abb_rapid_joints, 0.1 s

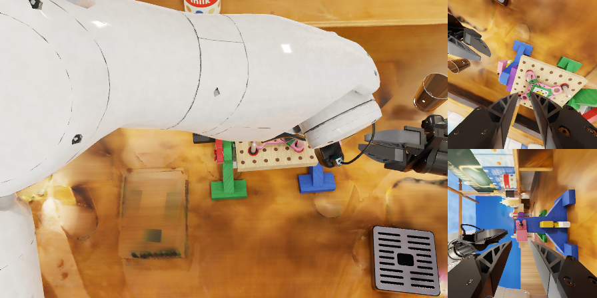R joints -24 -24 -26 -67 119 40 78, 389 -233 127, 24 97 0, 0 0 -100, 35. L joints -43 -94 39 -99 -37 14 -42, 405 -98 193, 35 -10 -93, -34 91 -23, 31. Camera 94 39 784, 42 -1 -91, -4 -100 0
T_ROB_R: MoveAbsJ [-24.3,-24.1,-26.5,-66.5,118.6,40.1,78.3], vmax, fine, tool0;
T_ROB_R: g_MoveTo 35.1;
T_ROB_L: MoveAbsJ [-43.2,-94.3,38.8,-98.7,-37.2,13.6,-41.5], vmax, fine, tool0;
T_ROB_L: g_MoveTo 30.9;

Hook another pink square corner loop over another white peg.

T_ROB_R: g_MoveTo 35.8;
T_ROB_L: MoveAbsJ [-45.0,-93.0,40.6,-102.9,-30.2,10.6,-36.7], vmax, fine, tool0;
